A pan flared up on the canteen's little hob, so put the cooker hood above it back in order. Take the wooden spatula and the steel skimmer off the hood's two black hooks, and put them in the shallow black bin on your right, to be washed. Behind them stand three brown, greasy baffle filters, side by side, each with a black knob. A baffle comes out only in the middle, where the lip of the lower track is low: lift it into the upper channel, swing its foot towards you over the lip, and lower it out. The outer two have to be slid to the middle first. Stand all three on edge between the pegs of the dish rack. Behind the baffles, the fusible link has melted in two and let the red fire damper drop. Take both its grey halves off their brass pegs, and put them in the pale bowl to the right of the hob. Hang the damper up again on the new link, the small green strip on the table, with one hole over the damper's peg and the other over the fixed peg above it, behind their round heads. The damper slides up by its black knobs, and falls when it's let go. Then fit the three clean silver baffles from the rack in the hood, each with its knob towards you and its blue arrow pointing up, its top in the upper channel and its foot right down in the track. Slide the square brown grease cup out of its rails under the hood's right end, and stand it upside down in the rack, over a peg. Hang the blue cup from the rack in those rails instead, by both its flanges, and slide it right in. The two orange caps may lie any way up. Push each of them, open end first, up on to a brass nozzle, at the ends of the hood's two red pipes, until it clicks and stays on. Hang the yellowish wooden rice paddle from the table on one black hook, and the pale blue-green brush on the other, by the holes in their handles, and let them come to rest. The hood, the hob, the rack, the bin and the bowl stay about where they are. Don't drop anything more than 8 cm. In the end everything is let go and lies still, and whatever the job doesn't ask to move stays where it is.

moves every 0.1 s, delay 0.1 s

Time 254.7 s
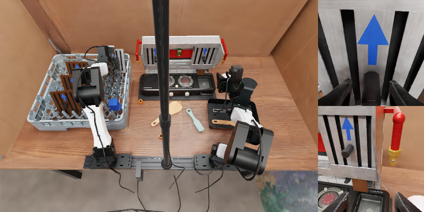C559 R578663387482516597598501518042 L432696447503562578600499497037

R501498501
R501498501
R501498501
R500498501
R500497501
R500498501
R500498501
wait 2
L500500500499500500463
L500500500499500500463
L500500500500500500485
L500500500500500500484
L500500500500500500484
L500481503502500500490
L499463507504500501490
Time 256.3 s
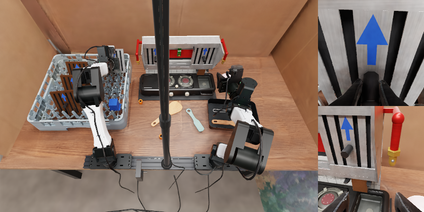C559 R579663387483516597598501518042 L432696447503562578600499497016

L499458507503500500490
L499458506503500500490
L499446509504500500490
L499434511505500500490
L496428513507501501490
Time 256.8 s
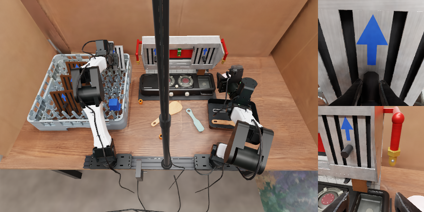C559 R579663387483516597598501518042 L432691447503566575600498497016

L492429513507502501490
L496425506511506504490
L501421500515510506490
L504422485515514507490
L502429483513512506490
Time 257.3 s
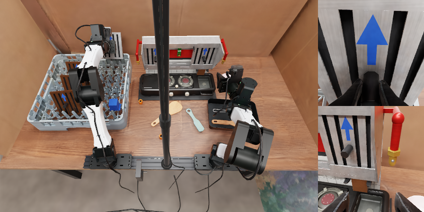C559 R579663387483516597598501518042 L432671451505563577600501493016

L502414475517512506490
L502430479514510505490
L509440480512509504490
L515449482511508504490
L520451482510508503490
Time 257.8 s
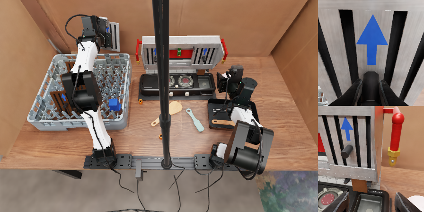C559 R579663387483516597598501518042 L433651448509553584599507485016

L523448480511508503490
L536441470512511502490
L546437459512513500490
L536449465510511500490
L535451464510508499490
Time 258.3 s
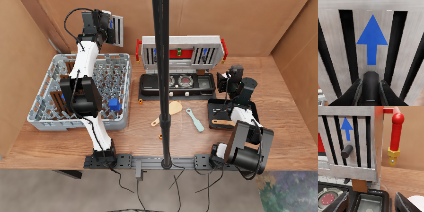C559 R579663387483516597598501518042 L443637441516545588597510478016

L536458463508505498490
L539463462506504496490
L537461463507503495490
L532462464507501494490
L518473472505499495490
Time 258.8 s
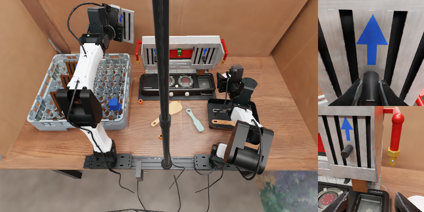C559 R579663387483516597598501518042 L457625432524539589595509470016

L519478473503499494490
L522481471502498493490
L529479466503499491490
L520480471503499493490
L518480471503497492490
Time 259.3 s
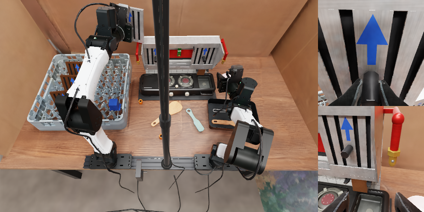C559 R579663387483516597598501518042 L471619423529535589595501468016

L521483471502496491490
L529486467501497489490
L518487473501497491490
L515489474501495490490
L519492473500494489490
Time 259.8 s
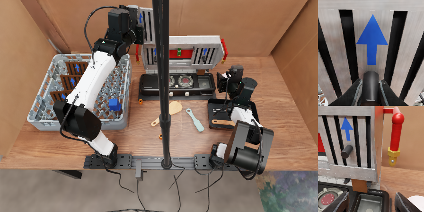C559 R579663387483516597598501518042 L483617415532533589595492469016

L527493470500494487490
L516491476501495489490
L512496481501493490490
L515501482500492490490
L523507481498492490490
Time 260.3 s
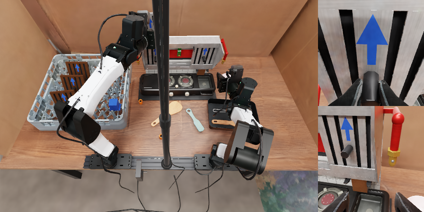C559 R579663387483516597598501518042 L494619409533533588594481472016

L516505484499493492490
L513511488498492493490
L513520490497491495490
L520528488496491495490
L514525492497492497490
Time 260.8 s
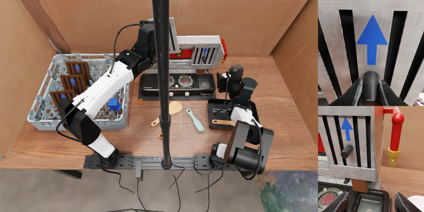C559 R579663387483516597598501518042 L506623401531534589593471478016

L512527494497492498490
L512528495498491499490
L517532493498491500490
L509526495499493501490
L506529496499493502490
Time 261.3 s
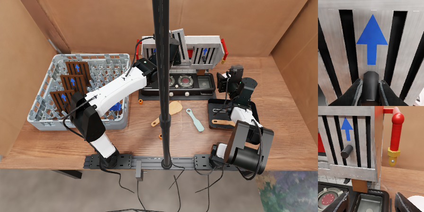C559 R579663387483516597598501518042 L516633398528537589593468484016

L505530497500492503490
L511537496500492505490
L505530496499494505490
L501532498499494506490
L500531499501493506490
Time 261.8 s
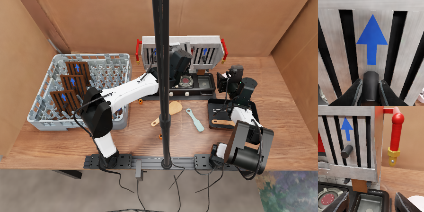C559 R579663387483516597598500518042 L524647397522540589596472489016

L503538499501493508490
L500533497499495508490
L496534499499495509490
L495533501501495510490
L496540502501496513490
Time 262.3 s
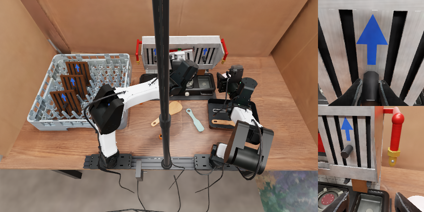C559 R579663387483516597598500518042 L528658396516542589597479493016

L494534500500497512490
L488534503499497513490
L484531508500496513490
L481536512500495515490
L482532508500496514490
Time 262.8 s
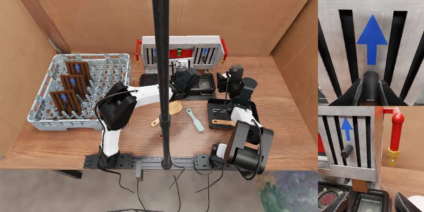C559 R579663387483516597598500518042 L530673399510543590599489495016

L484515515501497511490
L487498520503498507490
L491489524504499505490
L494485519504499503490
L497479518504499502490
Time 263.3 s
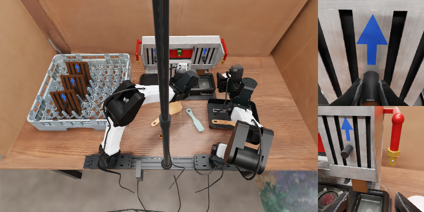C559 R579663387483516597598500518042 L528681403504544590600499496016

L498476519504500501490
L498475521504499500490
L497477520503499501490
L497483514
L496487508
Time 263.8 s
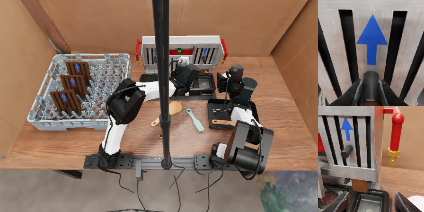C559 R579663387483516597598500518042 L529675410504541591600499496016

L495490505
L495490505
L495490505
L495490505
L496490504
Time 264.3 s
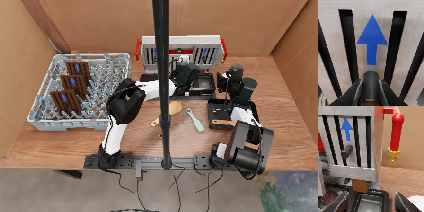C559 R579663387483516597598500518042 L529674410503541591600500496016

L497492503
L499494501
L499494500
L499495500
L499495500
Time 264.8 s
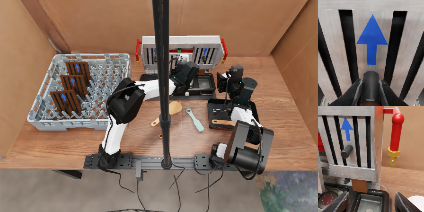C559 R579663387483516597598500518042 L529674411503540591600501496016

L499495500
L500495500
L500495499
L500495499
L500495499
L500496499
L500496499
L500496499
L500496499
L500497500
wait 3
L500498504
L500495508
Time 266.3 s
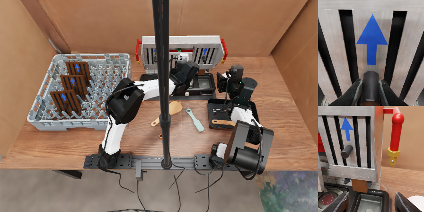C559 R579663387483516597598500518042 L528672412503540592600501496016

L501493512
L500495514
L500493513501500501490
L501492512501500501490
L501478510504498498490
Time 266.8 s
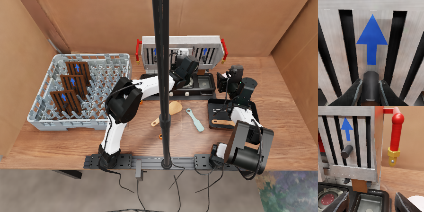C559 R579663387483516597598500518042 L528667414504539592600499496016

L501463508507497496490
L503462505508497496490
L505460501510497497490
L504460502510497497490
L502461503510497497490
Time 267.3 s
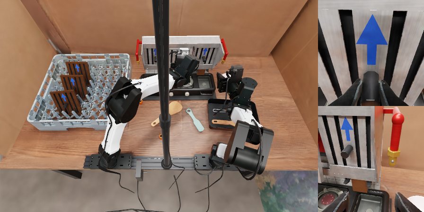C559 R579663387483516597598500518042 L528667414504542591600500496016

L497452509512495496490
L493445514514494494490
L493443515515494495490
L496443515515494495490
L496443515515494495490
L496443514515494495490
L497451514513495497490
L498457513511496498490
L499462513510497498490
L499465513510497499490
L500468513509497499490
L500471512508498500490
L500474512507498500490
L500477511507498500490
L501480511506498501490
L501481511506498501490
L501480511506498501490
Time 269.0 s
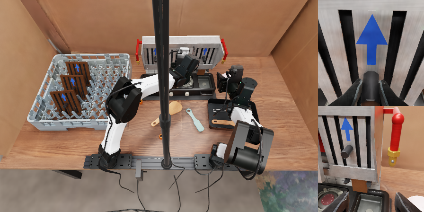C559 R579663387483516597598500518042 L529667415505542591600500495016

L500481510506498501490
L500480510507498501490
L500481510507498501490
L501481509507498500490
L501486505505497499490
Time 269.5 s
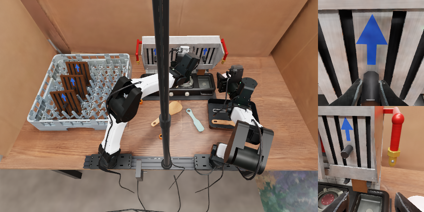C559 R579663387483516597598500518042 L529663417505539592600501495016

L499503500
L499503501
L496499500501498501490
L493496498502498500490
L494496498
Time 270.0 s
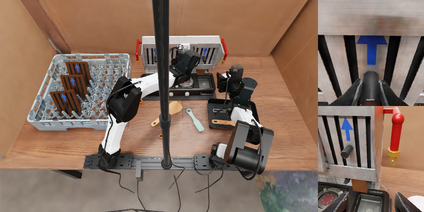C559 R579663387483516597598500518042 L529661417504537593600500496016

L494497498
L495499499504499501490
L495501501506498501490
L495504502507499501490
L495506501506499502490
L495506500504499502490
L495506500504500502490
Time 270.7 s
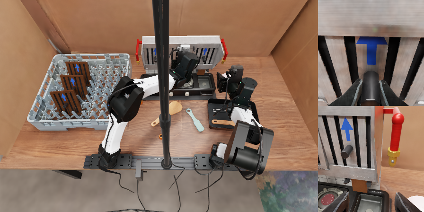C559 R579663387483516597598500518042 L529661419503529596600500497016

L495505500505500502490
L495505499503500502490
L495505497
L497503498
L498500499
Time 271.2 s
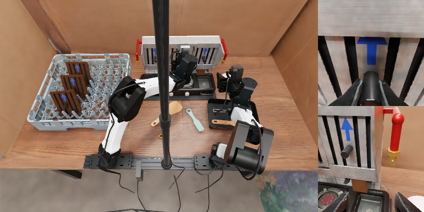C559 R579663387483516597598500518042 L529661420503523597600500497016

L498500499
L498500499
L498500499
L498500499
L498500499
L498500499
L498500499
L498500499
L498514498498501503490
L498528497496502506490
L498542496494503508490
L499555495491503510490
L500556496492503508490
L500557497494503507490
